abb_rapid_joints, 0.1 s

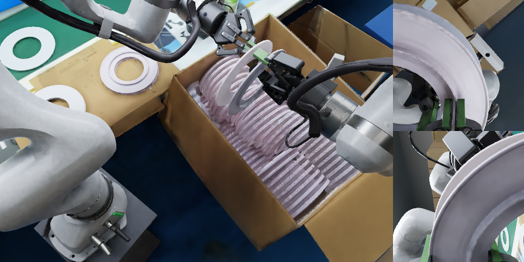R joints 10 7 17 -135 115 111 -55, 448 148 319, 8 100 0, 0 0 -100, 49. L joints -100 -49 109 -124 -43 108 -11, 502 180 286, -9 -100 0, 76 -7 64, 7. Camera 35 -7 863, 33 26 -91, 62 -78 0
T_ROB_R: MoveAbsJ [10.1,7.4,17.1,-134.6,115.0,110.7,-54.6], vmax, fine, tool0;
T_ROB_R: g_MoveTo 49.2;
T_ROB_L: MoveAbsJ [-100.1,-48.5,109.3,-124.3,-43.1,108.3,-10.8], vmax, fine, tool0;
T_ROB_L: g_MoveTo 7.1;

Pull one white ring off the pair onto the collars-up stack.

T_ROB_R: MoveAbsJ [10.0,7.2,17.1,-134.9,115.1,110.5,-55.2], vmax, fine, tool0;
T_ROB_R: g_MoveTo 9.3;
T_ROB_L: MoveAbsJ [-100.1,-48.7,109.3,-124.3,-43.1,108.3,-10.9], vmax, fine, tool0;
T_ROB_L: g_MoveTo 0.2;
